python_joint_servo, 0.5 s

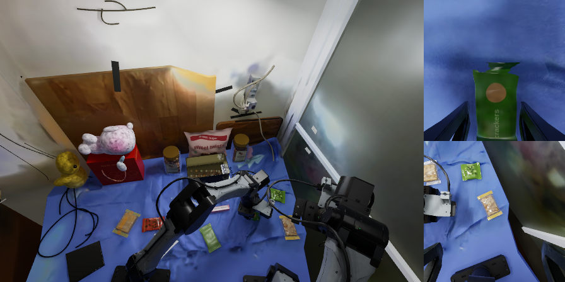R joints -28 54 83 -90 0 -10, 149 -307 305, 43 -21 -88, -32 -94 7, 98. L joints -52 134 106 -52 13 58, 270 -175 21, -9 -26 -96, -94 35 -1, 52. Camera -84 5 864, 67 1 -74, 6 -100 3
right.servo_j([-0.481, 0.947, 1.448, -1.573, -0.006, -0.166])
right.gripper.move(0.098)
left.servo_j([-0.901, 2.346, 1.847, -0.914, 0.233, 1.006])
left.gripper.move(0.052)

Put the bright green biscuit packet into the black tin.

left.servo_j([-0.904, 2.349, 1.845, -0.922, 0.229, 0.999])
left.gripper.move(0.043)
